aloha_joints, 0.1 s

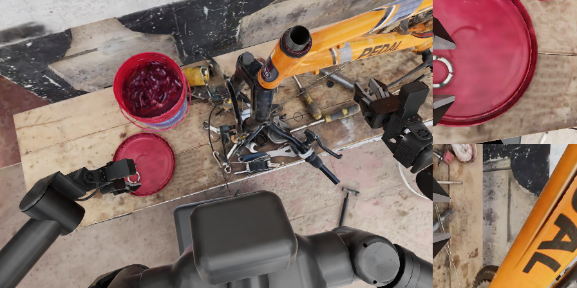R joints 88 -53 -83 -144 -89 25 -15, 368 -421 224, 88 4 -48, 7 -100 5, 36. L joints 81 82 55 -138 26 31 -46, 268 272 33, 4 -46 -89, -99 -10 1, 54. Camera 165 24 969, 16 -3 -99, -19 -98 0
[1.406, 1.436, 0.962, -2.409, 0.452, 0.537, -0.808, 0.51, 1.530, -0.923, -1.456, -2.516, -1.562, 0.434, -0.253, 0.34]

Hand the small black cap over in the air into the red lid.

[1.406, 1.436, 0.962, -2.409, 0.452, 0.537, -0.808, 0.52, 1.583, -0.947, -1.346, -2.537, -1.553, 0.306, -0.384, 0.33]
